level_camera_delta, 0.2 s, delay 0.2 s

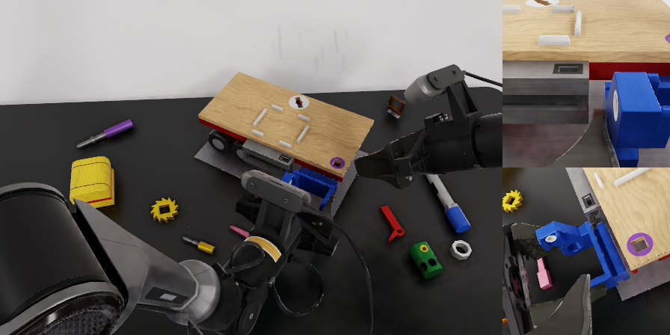R 161 429 356, -64 66 40, 72 32 62, 80. L 65 506 349, 49 26 83, 86 0 -51, 66. Camera 567, -2 78 62, 100 3 0

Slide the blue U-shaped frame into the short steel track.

R500500500500500500501 L495498501500501501459
